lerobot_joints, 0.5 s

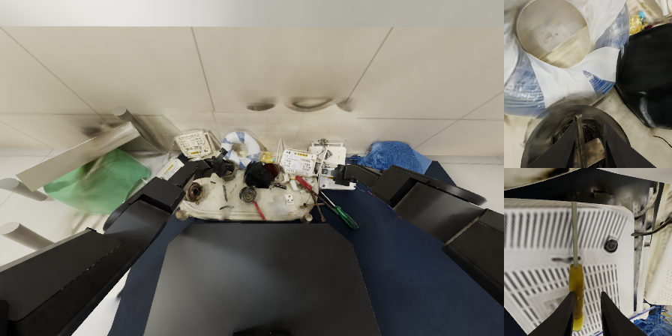R joints -37 30 63 -26 13 25 5, 579 -440 46, 38 -13 -91, 89 -22 40, 22. L joints 28 -16 -30 40 8 -35 -5, 622 152 99, 52 -55 -65, -72 -69 0, 23. Torso joints 322. Base. Camera 219 23 749, 51 1 -86, 0 -100 0
{"right_j1.pos": -36.7, "right_j2.pos": 30.5, "right_j3.pos": 63.1, "right_j4.pos": -25.7, "right_j5.pos": 12.6, "right_j6.pos": 24.5, "right_j7.pos": 5.5, "right_grip.pos": 22, "left_j1.pos": 27.6, "left_j2.pos": -16.3, "left_j3.pos": -29.7, "left_j4.pos": 39.5, "left_j5.pos": 8.4, "left_j6.pos": -34.9, "left_j7.pos": -5.2, "left_grip.pos": 23, "t1.pos": 322.1, "forward.pos": 0.0, "left.pos": 0.0, "turn_left.pos": 0.0}

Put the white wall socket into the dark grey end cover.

{"right_j1.pos": -30.8, "right_j2.pos": 37.6, "right_j3.pos": 59.1, "right_j4.pos": -53.3, "right_j5.pos": 4.5, "right_j6.pos": 34.0, "right_j7.pos": 26.2, "right_grip.pos": 50, "left_j1.pos": 26.0, "left_j2.pos": -23.1, "left_j3.pos": -31.1, "left_j4.pos": 51.7, "left_j5.pos": 10.0, "left_j6.pos": -47.5, "left_j7.pos": -13.5, "left_grip.pos": 32, "t1.pos": 322.1, "forward.pos": 0.0, "left.pos": 0.0, "turn_left.pos": 0.0}
